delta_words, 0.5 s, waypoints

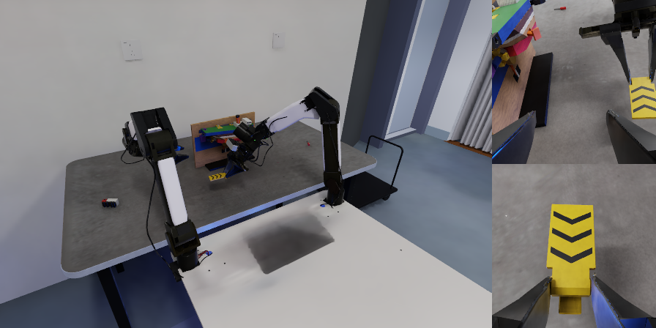R -80 585 947, -64 73 -25, -36 0 93, 27. L -244 487 944, 76 36 55, 49 24 -84, 50. Camera 666, 0 49 87, 100 0 0

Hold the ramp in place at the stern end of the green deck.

R left 23 up 32 away 10 tipnear 3 cw 1 tipleft 11 close 27 L right 35 down 26 near 9 tipnear 8 cw 6 tipright 2 close 1
